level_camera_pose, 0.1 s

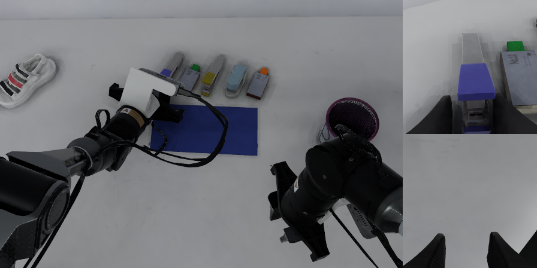R 125 760 216, -17 98 -6, 34 0 -94, 29. L -77 855 520, 36 45 82, 92 0 -40, 27. Camera 868, 0 90 44, 100 0 0
R531690304483598494534500406029 L481714380536545582592500460027

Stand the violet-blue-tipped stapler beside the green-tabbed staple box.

R531690304483598494534500406030 L481713380536544582591500459033
